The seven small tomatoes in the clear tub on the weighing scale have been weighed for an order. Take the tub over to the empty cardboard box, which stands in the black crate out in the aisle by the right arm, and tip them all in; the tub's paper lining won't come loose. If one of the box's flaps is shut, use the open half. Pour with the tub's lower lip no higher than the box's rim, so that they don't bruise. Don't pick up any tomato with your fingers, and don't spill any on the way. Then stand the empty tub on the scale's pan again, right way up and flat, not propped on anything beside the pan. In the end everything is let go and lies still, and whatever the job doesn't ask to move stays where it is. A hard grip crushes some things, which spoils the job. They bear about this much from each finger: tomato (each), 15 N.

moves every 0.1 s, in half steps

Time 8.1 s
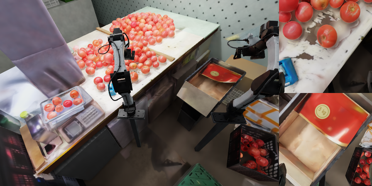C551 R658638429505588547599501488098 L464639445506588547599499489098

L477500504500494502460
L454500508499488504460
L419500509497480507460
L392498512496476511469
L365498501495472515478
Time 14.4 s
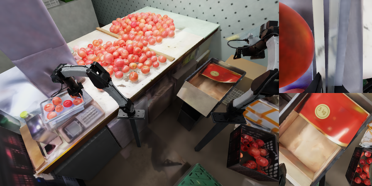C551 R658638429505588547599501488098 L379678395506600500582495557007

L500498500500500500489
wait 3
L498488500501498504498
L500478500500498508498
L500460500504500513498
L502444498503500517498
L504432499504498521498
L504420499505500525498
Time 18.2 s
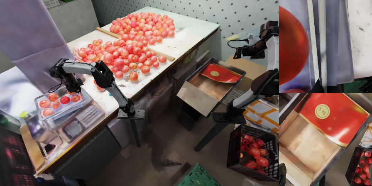C551 R658638429505588547599501488098 L380668396496600503582501557003

L551496595500496500498
L577494633
L607490655504494499498
L627478656508490501498
L642470641509484504498
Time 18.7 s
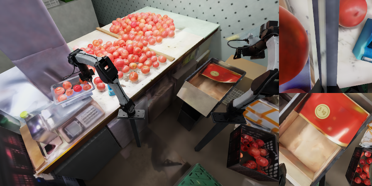C551 R658638429505588547599501488098 L395670425498600502586501551003

L651468628510480502498
L662472614511480498498
L668480603509480494498
L679486587509480485498
L686486572508482479498
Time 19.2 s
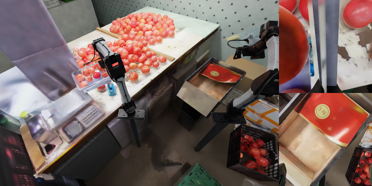C551 R658638429505588547599501488098 L427667454498599511586496551003

R506498503 L694486549507484475498
R513496507 L700486532503484474498
R522494512 L706486508499486473498
R528492515 L707486492495486475498
R530490516 L706486476493486474498
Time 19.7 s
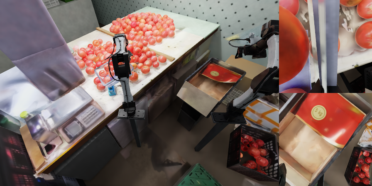C551 R662638431506589546599500486098 L467665468510598519585481550003

R529488518 L704484467490486476498
R531488518 L700476456492486476498
R533488518502494502500 L696468452494486477498
R534490515499494504500 L690456444495486473498
R532492514501494504500 L686448440497486471498
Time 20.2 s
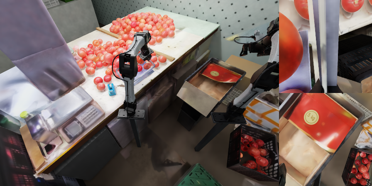C551 R671636434507588546599500485098 L510660466524594525582467547003

R526494511501492504500 L679450426493488470498
R523496508501492504500 L675456413488490469498
R517494507501492504500 L670462406485490473498
R515494507502494502500 L666468407484488477498
R509496506501494504500 L663480413487486481498
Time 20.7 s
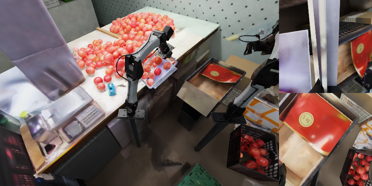C551 R677636436507588546599500486098 L548646453543585531573447544003

R507496505501494504500 L660488416489484484498
R501496504501496504500 L651494413490480486498
R497498504501496504500 L647494412495478485498
R494498501501496504500 L639492408499478482498
R494496501501496504500 L632494407502478480498
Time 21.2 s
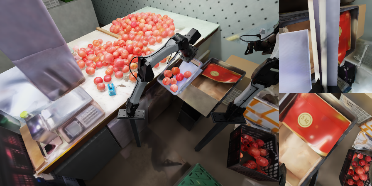C551 R678636436507589546599499487098 L583640437552576539562435545003

R494498501 L622480423513480474498
R494496501 L616466445524484468498
R496498501 L600438476530488461498
R496498501 L589410503534492451498
L588406517534494447498
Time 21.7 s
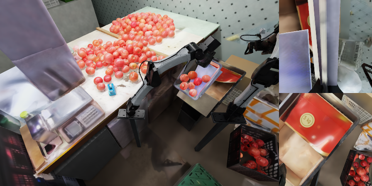C551 R677636436504588547599501488098 L604633427562557553544418536003

L591410523536496448498
L593440516533500457498
L592470509527504464498
L571478493517508475498
L546466484510510480498
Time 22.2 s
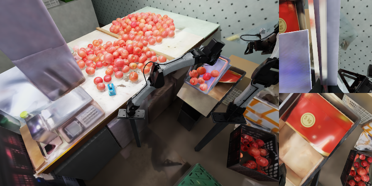C551 R677636436504588547599502488098 L617631434567538564529407524003

L526454479508510481498
L516446481508510481498
L514444480506510481498
L514446480505510483498
L510454480503508484498
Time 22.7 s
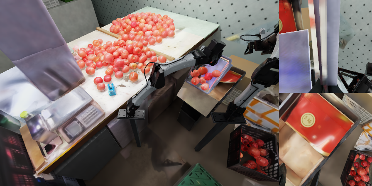C551 R677636436504588547599502488098 L618630433569535564527406521003

L508460481503508486498
L505464487502506488498
L500470492500504492498
L494478499
L492482500
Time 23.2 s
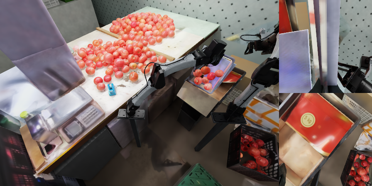C551 R677636436504588547599502488098 L621627431572531562524405520003

L491484502
L491486502
L491492502
L492498500
L494502501
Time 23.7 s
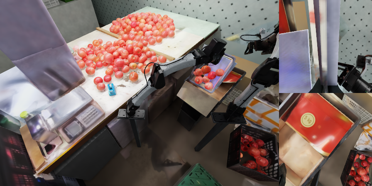C551 R677636436504588547599502488098 L620625431573530562523405520003

L496502501
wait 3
L500496500
L500496500
L498496500
L498496502
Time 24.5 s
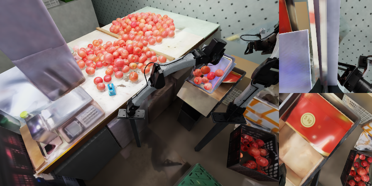C551 R677636436504588547599502488098 L620625431572531562524405520003

L500496502
hold
L504506501
L504506501
L504506501
L511506504503500496498
L519506506505500495498
L532512512510500492498
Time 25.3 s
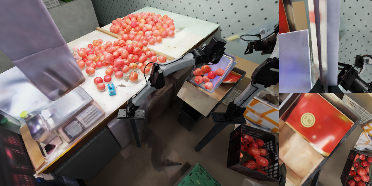C551 R677636436504588547599502488098 L619624431573530562522405520003

L546518517512500488498
L562544528515500487498
L576574539514500488498
L584612549513500494498
L585640559510498500498
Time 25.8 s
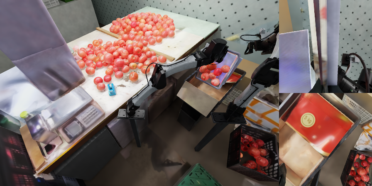C551 R677636436504588547599502488098 L627622434576515563509401512003

L573652557507500505498
L560644548505500505498
L552630538
L549618532
L551612530505504497498
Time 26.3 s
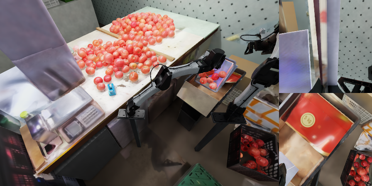C551 R677636436504588547599502488098 L634641441574516565511401511003

L553618532505504497498
L544598527509504494498
L532568522512502488498
L520540514517502483498
L513524509521502477498
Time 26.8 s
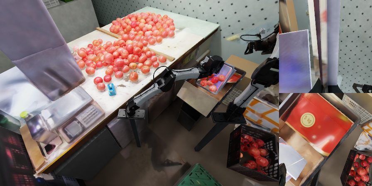C551 R677636436504588547599502488098 L639653444575511565508401508003

L505526505521502475498
L500528502521502477498
L491518496521500477498
L485498491521500475498
L479480484521500474498
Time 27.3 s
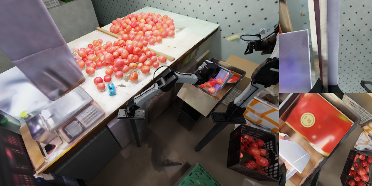C551 R677636436504588547599502488098 L638664444576503565503400501003

L472466478522500472498
L466452475522500470498
L462438473523500466498
L464430467523502466498
L466436463523502466498
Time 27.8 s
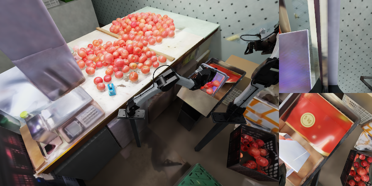C551 R677636436504588547599502488098 L632668442575493566496400494003

L469440461522504468498
L469442460522504468498
L467442461522504470498
L467440461522504470498
L466438463522504472498
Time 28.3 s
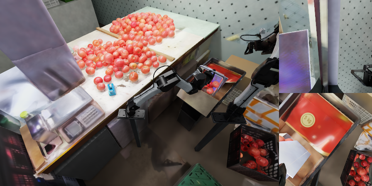C551 R677636436504588547599502488098 L628668438574483565488401487003

L466434465522502470498
L464432465522502470498
L464432463522504468498
L463438460522504470498
L465444461522506470498
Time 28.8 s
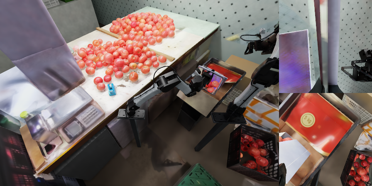C551 R677636436504588547599502488098 L624665435571471564480404480003

L467448461522506472498
L469450461522506472498
L473460462521506475498
L477476461520506479498
L486496465516506489498
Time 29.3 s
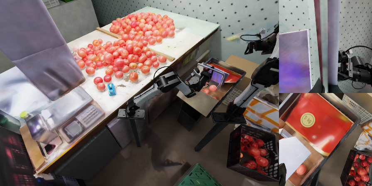C551 R677636436504588547599502488098 L619654432564454561463411471003

L495514471513506498498
L504534476509508506498
L514554482506508513498
L519566483505508517498
L521570484505508519498
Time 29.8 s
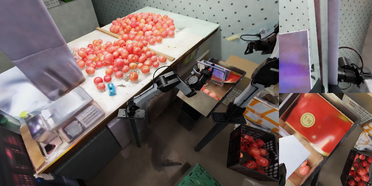C551 R677636436504588547599502488098 L616648430560447559457416468003

L519570485503506519498
L518570489501506518498
L516566493499504516498
L513558498498502512498
L507544503498500510498
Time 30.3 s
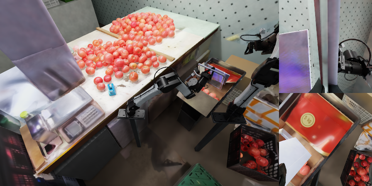C551 R677636436504588547599502488098 L618653428565449556461414468003

L504524503
L500504502
L499494504
L500494502
L500494502
L500494502
L500494502
L500494502
L500494502
L500494502
L500494502
L510458512495498505498
L519420520490498510498
L529358528479500523498
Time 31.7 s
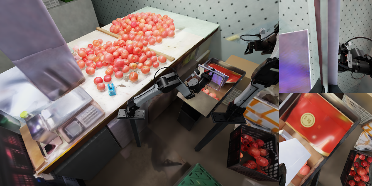C551 R677636436504588547599502488098 L620657429568453557465412469003

L534298533470500531498
L530290524448500549498
L528324515429502572498
L487466514427500606498
L458596518426500645498
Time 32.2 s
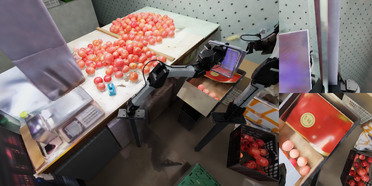C551 R677636436504588547599502488098 L624611431573470561473405486003

L396680541426510665498
L324698556429518670498
L249668568428528653498
L187626581428530631498
L158600574430528603498
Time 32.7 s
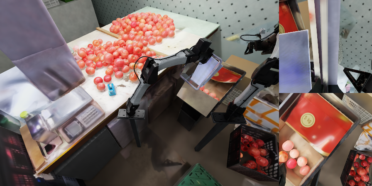C551 R677636436504588547599502488098 L612633441577533554534406509003

L171604548431524583498
L224620515436518567498
L279632497442514558498
L299636488448508557498
L287618498455498557498
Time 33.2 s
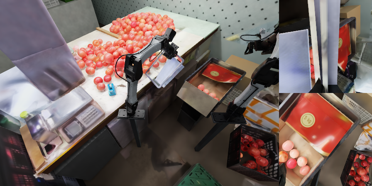C551 R677636436504588547599502488098 L557646458559572536564431533003

L271586497463494554498
L264566490468492553498
L262558469468496551498
L262558455466500551498
L262554443464502548498
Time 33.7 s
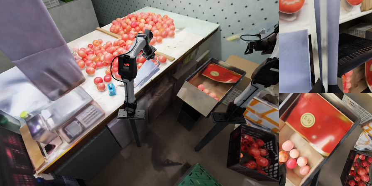C551 R677636436504588547599502488098 L510657468533589531575456549003

L264546435463502544498
L267538429466502540498
L270528426469500537498
L274524412469500535498
L282522404469498535498
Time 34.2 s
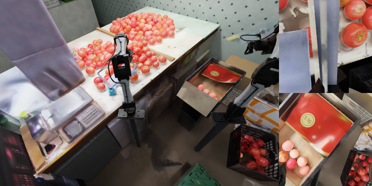C551 R677636436504588547599502488098 L468662467516595526577472557003

L291522387465498532498
L300524375462496529498
L314526355459498523498
L324528343456498516498
L339532329456502506498
